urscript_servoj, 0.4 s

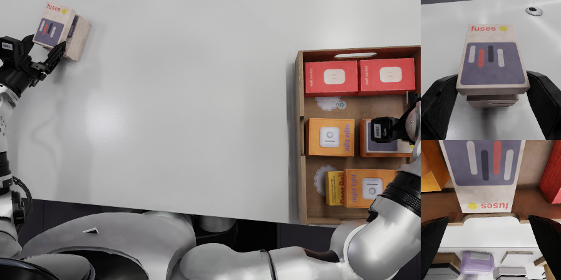R joints -26 -82 27 45 -23 -31 74, 202 -461 91, 0 -26 -97, 100 -3 1, 77. L joints -16 33 3 7 -23 37 -26, 391 214 77, 83 -31 -47, -33 -94 4, 57. Camera 147 -198 740, 7 13 -99, 1 -99 -13
servoj([-0.4457, -1.4328, 0.4716, 0.7885, -0.4090, -0.5380, 1.2896]) # right
rq_move(3) # right
servoj([-0.2781, 0.5847, 0.0437, 0.1218, -0.4016, 0.6489, -0.4467]) # left
rq_move(68) # left

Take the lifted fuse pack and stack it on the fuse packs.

servoj([-0.4749, -1.3587, 0.5163, 0.8750, -0.4893, -0.5530, 1.2286]) # right
rq_move(0) # right
servoj([-0.2670, 0.5625, 0.0205, 0.1892, -0.3752, 0.5694, -0.4527]) # left
rq_move(127) # left
